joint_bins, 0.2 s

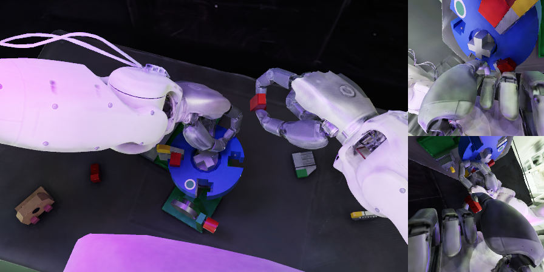R joints 93 -57 -1 111 -75 -1 -11, 462 -21 313, 9 72 -68, -97 -11 -24, 15, tips -42 -82 196, -38 -103 196, -21 -75 99, -2 -79 92, 15 -87 82. L joints 132 -28 -56 106 -37 -7 -6, 433 16 209, -21 -42 -88, 98 -15 -16, 0, tips -37 93 188, -38 98 189, -20 75 102, 0 77 96, 19 83 84. Camera 187 3 796, 38 9 -92, 24 -97 0

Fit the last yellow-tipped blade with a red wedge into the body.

128 128 128 128 128 128 128 0 128 128 128 128 128 128 128 128 128 128 128 128 128 128 128 128 129 129 129 129 127 127 0 128 128 128 128 128 128 128 128 128 128 128 128 128 128 128
